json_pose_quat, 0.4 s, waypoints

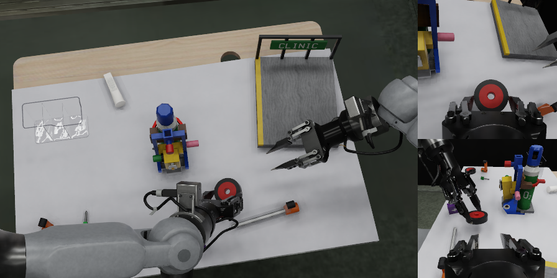R 468 -163 108, -9 82 -57, 100 10 -2, 37. L 422 -56 59, 47 -41 -78, -28 -91 31, 60. Camera 107 29 1270, 35 -5 -94, -14 -99 0
{"right": {"position": [0.468, -0.163, 0.108], "rotation": [0.350, -0.598, -0.652, -0.307], "gripper": 0.037}, "left": {"position": [0.422, -0.056, 0.059], "rotation": [0.189, 0.940, -0.093, 0.269], "gripper": 0.060}}

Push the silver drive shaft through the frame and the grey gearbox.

{"right": {"position": [0.409, -0.227, 0.055], "rotation": [0.362, -0.575, -0.659, -0.323]}, "left": {"position": [0.429, -0.050, 0.095], "rotation": [0.335, 0.899, -0.048, 0.278], "gripper": 0.018}}
